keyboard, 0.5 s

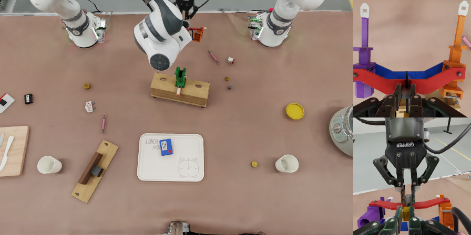R -1 828 720, 20 51 84, 97 0 -23, 11. L 14 854 779, -12 86 -49, 97 0 -22, 14. Camera 1050, -2 94 33, 100 2 0

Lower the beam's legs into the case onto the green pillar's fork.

R> d3 f8 w13 x11 L> w2 x14
